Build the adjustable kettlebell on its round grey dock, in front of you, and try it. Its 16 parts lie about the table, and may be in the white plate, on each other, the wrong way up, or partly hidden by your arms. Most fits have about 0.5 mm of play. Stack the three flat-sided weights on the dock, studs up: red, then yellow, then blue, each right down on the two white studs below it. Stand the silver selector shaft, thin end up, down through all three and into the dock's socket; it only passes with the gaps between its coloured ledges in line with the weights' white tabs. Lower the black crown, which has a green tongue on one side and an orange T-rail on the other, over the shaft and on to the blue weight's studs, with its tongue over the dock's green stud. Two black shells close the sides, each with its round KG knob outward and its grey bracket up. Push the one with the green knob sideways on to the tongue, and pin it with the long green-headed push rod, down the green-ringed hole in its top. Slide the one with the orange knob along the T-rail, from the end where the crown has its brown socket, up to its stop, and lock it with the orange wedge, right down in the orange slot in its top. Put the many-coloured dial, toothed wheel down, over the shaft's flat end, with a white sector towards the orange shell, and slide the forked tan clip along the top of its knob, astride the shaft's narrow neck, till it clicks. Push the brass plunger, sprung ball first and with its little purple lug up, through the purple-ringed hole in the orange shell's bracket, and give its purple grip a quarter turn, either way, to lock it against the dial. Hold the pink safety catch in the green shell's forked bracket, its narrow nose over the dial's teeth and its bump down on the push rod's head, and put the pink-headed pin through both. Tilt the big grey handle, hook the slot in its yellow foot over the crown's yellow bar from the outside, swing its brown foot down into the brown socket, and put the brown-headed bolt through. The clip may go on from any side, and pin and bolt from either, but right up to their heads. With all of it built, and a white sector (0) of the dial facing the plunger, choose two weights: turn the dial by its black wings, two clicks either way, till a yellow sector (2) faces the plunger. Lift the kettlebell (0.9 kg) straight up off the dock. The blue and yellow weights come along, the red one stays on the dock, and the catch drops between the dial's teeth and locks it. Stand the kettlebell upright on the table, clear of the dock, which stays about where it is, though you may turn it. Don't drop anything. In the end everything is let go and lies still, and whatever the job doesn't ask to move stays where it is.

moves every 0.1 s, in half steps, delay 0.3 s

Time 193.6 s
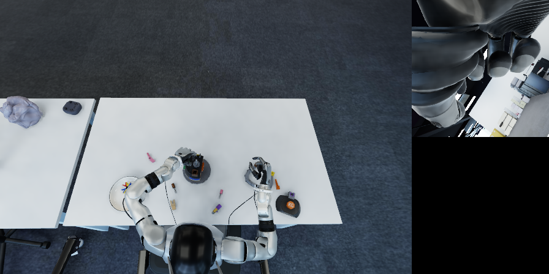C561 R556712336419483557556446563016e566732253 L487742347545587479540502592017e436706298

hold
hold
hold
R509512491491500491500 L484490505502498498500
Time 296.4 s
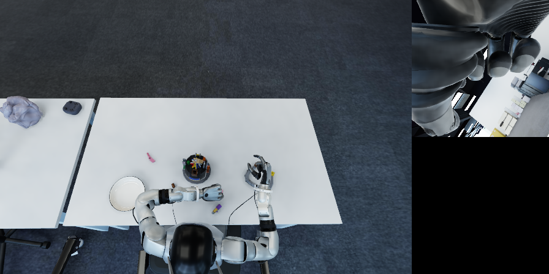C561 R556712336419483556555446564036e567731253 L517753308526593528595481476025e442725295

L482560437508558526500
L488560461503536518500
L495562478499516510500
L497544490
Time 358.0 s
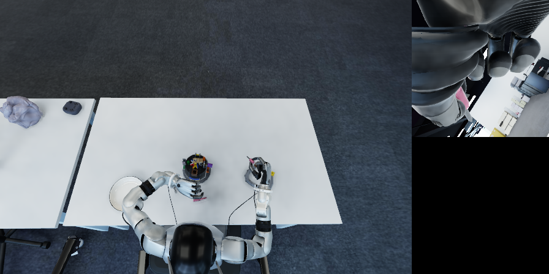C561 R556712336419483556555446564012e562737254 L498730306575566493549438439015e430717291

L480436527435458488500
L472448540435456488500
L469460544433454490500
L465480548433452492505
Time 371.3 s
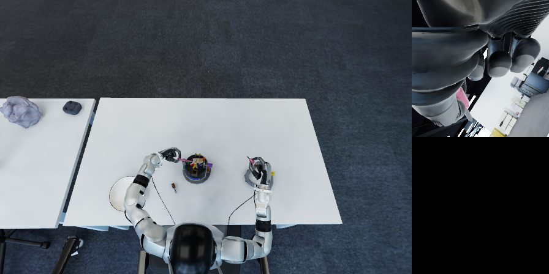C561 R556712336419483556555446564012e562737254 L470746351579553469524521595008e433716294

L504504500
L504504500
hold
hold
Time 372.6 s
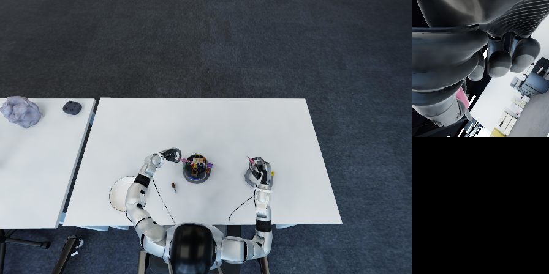C561 R556712336419483556555446564012e562737255 L471747351579552468524521595008e433716294

R419508521509500453492
R395510522514500435492
R371516520515500421492
R361520515515500417492
R354526505513498415492
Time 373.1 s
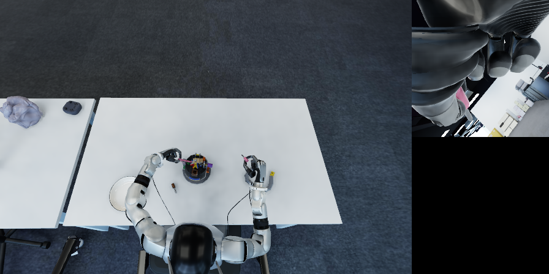C561 R547712338417495556545435561012e562737258 L471747351580552468524521595008e433716294

R354532499513498415492
R359540489513496415492
R365544480513494415492
R376552474513492415492
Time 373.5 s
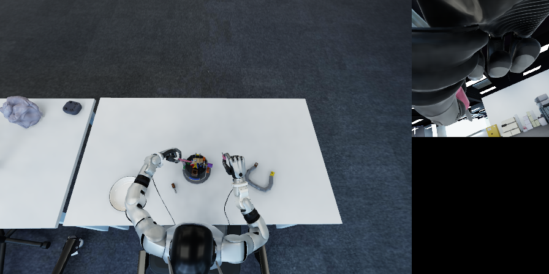C561 R522714341422531555506417556012e560735267 L471747351580552468524521595008e433716294

R386556471515490417492
R404564474515490417492
R416564475515488417492
R433566480517486415492
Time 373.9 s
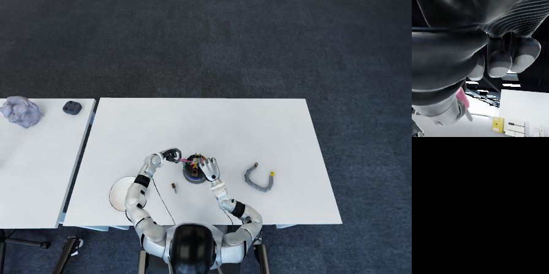C561 R496721337442562553461422548012e553732279 L471747351580552468524521595008e433716294

R445568485517484415492
R459566492519484415492
R468564500519484417492
R476558505519484419492
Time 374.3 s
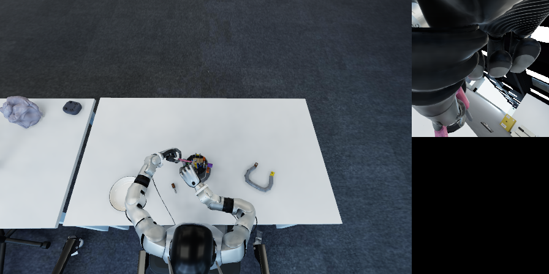C561 R481732332473579555423448537012e546729287 L471747351580552468524521595008e433716294

R483554511519486421492
R491542513520488431492
R497532516518492441492
R497520522514494459492
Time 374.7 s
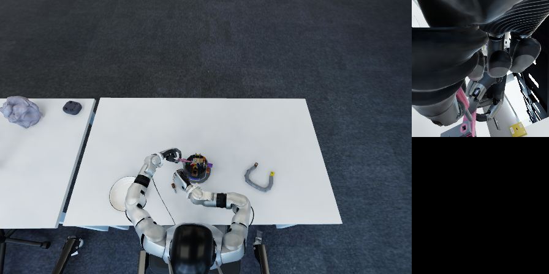C561 R475744331506578562404489524012e540723293 L471747351580552468524521595008e433716294

R502514532510498473492
R502504526505500488492
R501498516504500496492e492486506
R498494508
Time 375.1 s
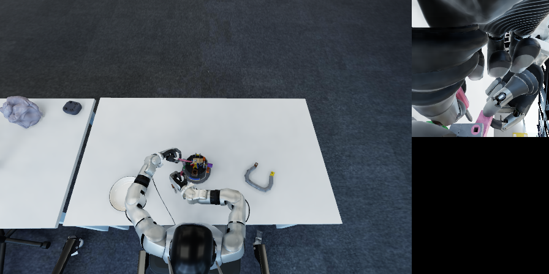C561 R474750333525568569403519517012e534719296 L471747351580552468524521595008e433716294

R496492506
R498492506
R498490506
R498492504
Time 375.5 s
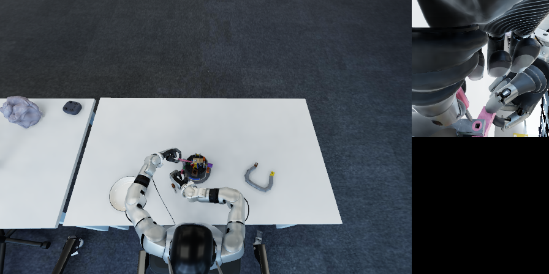C561 R474751335528567569404522517012e533718296 L471747351580552468524521595008e433716294

R498494504
R500496502
hold
hold
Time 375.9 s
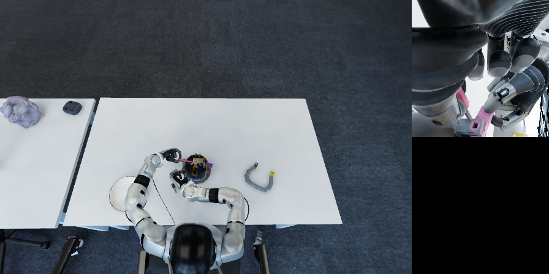C561 R474751335528566570404522517012e532718296 L471747351580552468524521595008e433716294

hold
R502500506
R503500510502498504492
R503500510
R502500506
hold
R502502500
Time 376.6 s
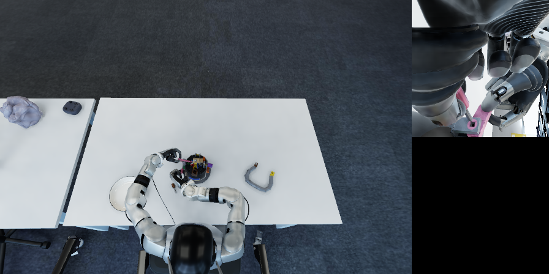C561 R474750336527566571404521517012e533718296 L471747351580552468524521595008e433716294

R504504500
R502504500
hold
hold
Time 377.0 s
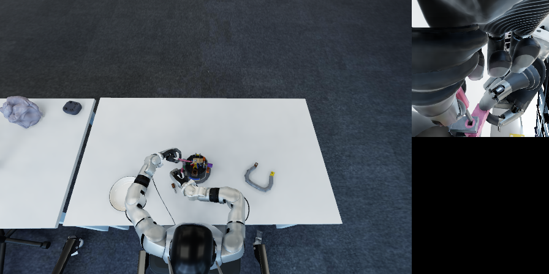C561 R474750337526565571403520517012e533718296 L471747351580552468524521595008e433716294

hold
R500502502
R500500504
R500500506
R500500506
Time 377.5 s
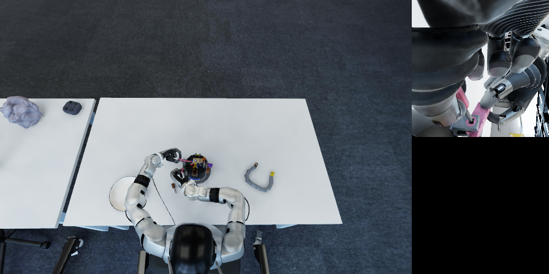C561 R474750337526565571403520517012e533718296 L471747351580552468524521595008e433716294

R502500508
R503500510
R501500512
R503498516
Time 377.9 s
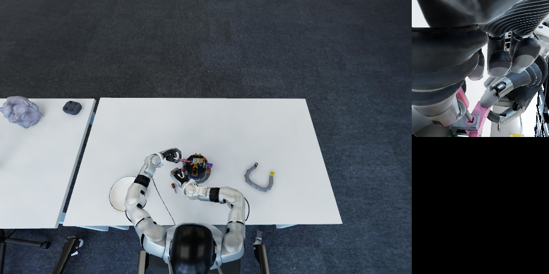C561 R474750338526565571403520517012e533718296 L471747351580552469524521595008e433716294

R503498512
R502498506
R502498504
R502498504
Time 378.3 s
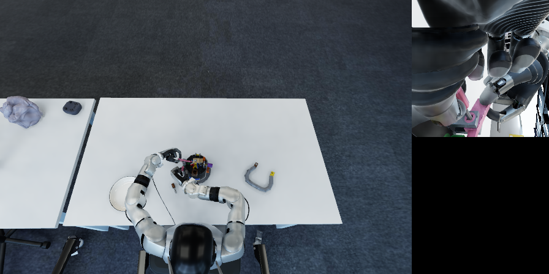C561 R474751339525565571403520516012e533718296 L471747351580552469524521595008e433716294

R502498502
hold
hold
hold
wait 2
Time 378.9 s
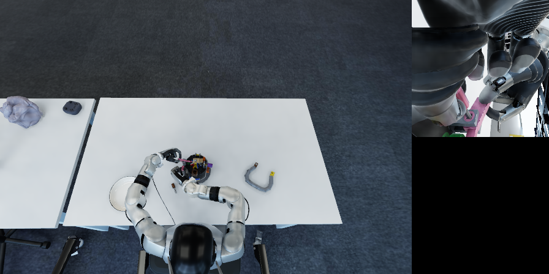C561 R474751340525565571403520516012e533718296 L471747351580552469524521595008e433716294

R500498506
R501498510
R503498512
R503498512
R503498512
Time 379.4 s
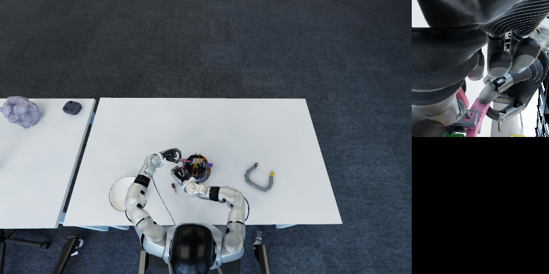C561 R474751340526566571403520516012e533718296 L471747351580552469524521595008e433716294

R503498514
R503498514
R503498514
R503498514
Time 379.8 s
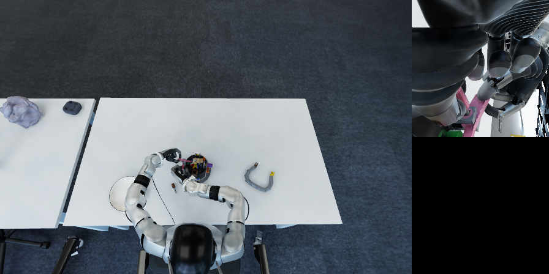C561 R475751341525566571403520516012e533717296 L471747351580552469523521595008e433716294

R503498514
R503498512
R502498508
R500498504
